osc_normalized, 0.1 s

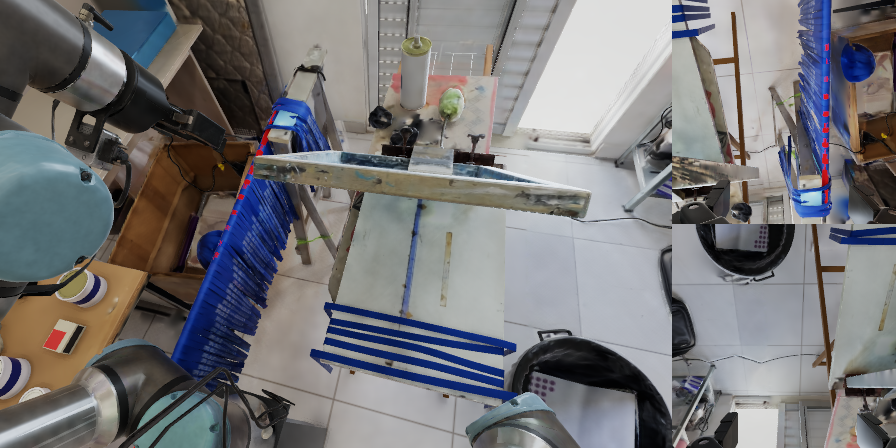R 375 -347 431, 49 0 -87, 1 100 1, 88. L 380 346 413, 43 3 -90, 12 99 9, 88. Camera 75 0 752, 48 24 -84, 25 -96 -13

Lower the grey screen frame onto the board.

[0.000, 0.000, 0.000, 0.000, 0.000, 0.000, -1.00, 0.034, 0.003, -0.022, 0.065, 0.051, -0.105, -1.00]
